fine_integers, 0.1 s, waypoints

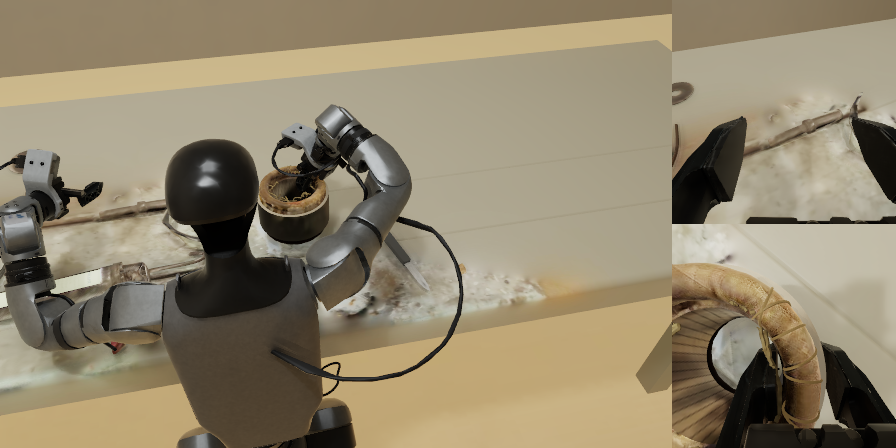R 367 -152 95, 32 30 -90, 64 -77 -3, 31. L 367 273 163, 87 -37 -31, -39 -92 2, 80. Camera -527 -25 853, 70 -15 -70, -20 -98 1
36683,-15159,9527,-27284,-9772,-6210,3126,36726,27250,16274,23195,-4453,16683,7980

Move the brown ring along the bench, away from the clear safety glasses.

37308,-14761,10988,-26876,-9971,-6989,0,36726,27252,16278,23196,-4455,16685,7980
